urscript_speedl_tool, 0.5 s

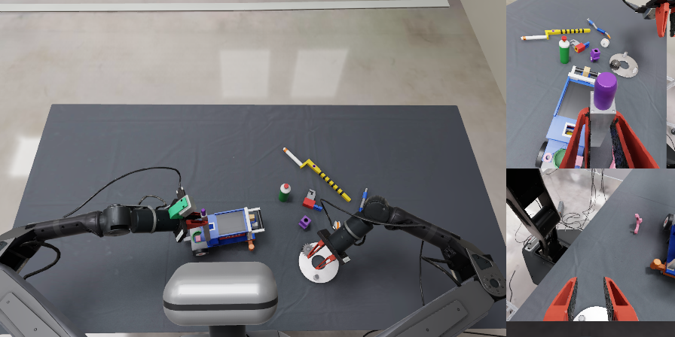R 191 983 199, -60 67 -43, -54 6 84, 32. L -127 927 300, 80 57 20, 36 -17 -92, 16. Camera 1208, 2 89 45, 100 -2 0

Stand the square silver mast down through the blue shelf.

speedl(in_tool([0.000, 0.000, 0.000, 0.00, 0.00, 0.00]), a=5) # right
rq_move(171) # right
speedl(in_tool([0.004, -0.016, 0.004, -0.04, 0.04, 0.19]), a=5) # left
rq_move(255) # left
